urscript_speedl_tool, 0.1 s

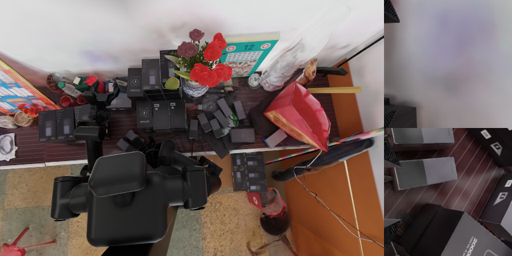R -303 1117 79, -38 82 42, 75 1 66, 71. L -489 961 431, 6 26 96, 100 1 -6, 103. Camera 1216, 0 99 15, 100 0 0

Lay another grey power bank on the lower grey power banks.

speedl(in_tool([-0.114, 0.239, -0.060, -0.33, -0.07, 0.58]), a=5) # right
rq_move(76) # right
speedl(in_tool([0.000, 0.000, 0.000, 0.00, 0.00, 0.00]), a=5) # left
rq_move(0) # left
